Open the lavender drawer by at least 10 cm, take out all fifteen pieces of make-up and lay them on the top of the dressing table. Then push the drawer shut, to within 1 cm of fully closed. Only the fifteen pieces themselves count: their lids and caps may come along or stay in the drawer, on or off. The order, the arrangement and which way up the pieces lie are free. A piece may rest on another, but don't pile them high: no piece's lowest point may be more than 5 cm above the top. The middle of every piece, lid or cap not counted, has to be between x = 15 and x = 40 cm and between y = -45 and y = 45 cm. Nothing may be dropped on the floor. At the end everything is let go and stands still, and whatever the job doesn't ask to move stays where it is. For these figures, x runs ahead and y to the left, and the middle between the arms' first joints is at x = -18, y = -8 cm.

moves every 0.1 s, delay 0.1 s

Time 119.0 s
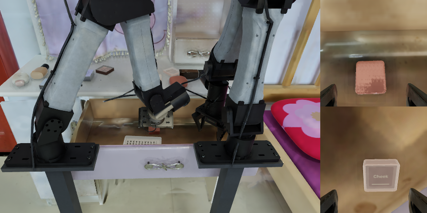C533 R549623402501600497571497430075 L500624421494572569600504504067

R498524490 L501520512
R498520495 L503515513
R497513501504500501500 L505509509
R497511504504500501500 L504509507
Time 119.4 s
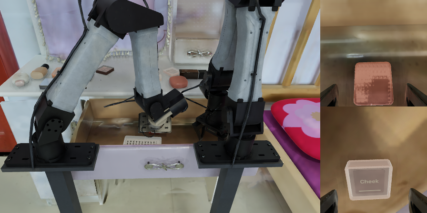C533 R549630398502600494570494429075 L499630424493572569600505505067

R497511503503500501500 L503509505
R498512499 L501510505
R498511497 L500510504
R498511497 L501509504
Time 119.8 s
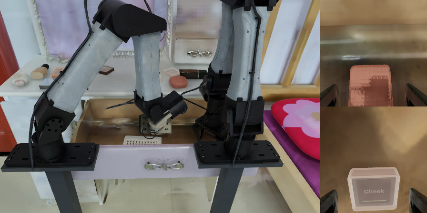C533 R549633399501600496570496429075 L499632425493571570600504505067

R498511498 L501510504
R498508498 L501508504
R498505499 L501505503
R498502499 L501503502
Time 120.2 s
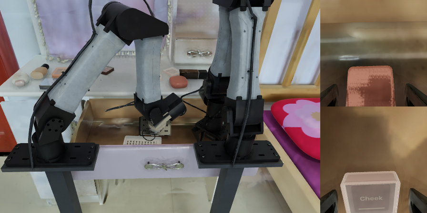C533 R549635399501600496570496429075 L499634425494571570600504505067

R498502497 L501502501
R498502496 L501502501
R498502496 L500503501
R498502496 L500502500
